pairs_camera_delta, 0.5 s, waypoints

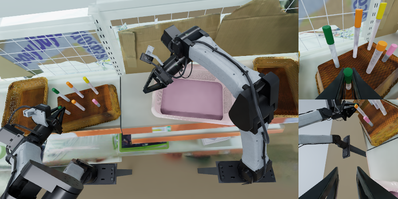R -8 -40 604, -75 63 23, 2 -32 95, 33. L -358 39 698, 30 -72 63, 95 25 -18, 13. Camera 760, -7 -38 -92

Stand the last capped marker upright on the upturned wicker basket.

R: grip=+1 | L: position x=+0 y=+1 z=+3 rotation rx=-0.5 ry=+0.2 rz=-0.5 grip=+31
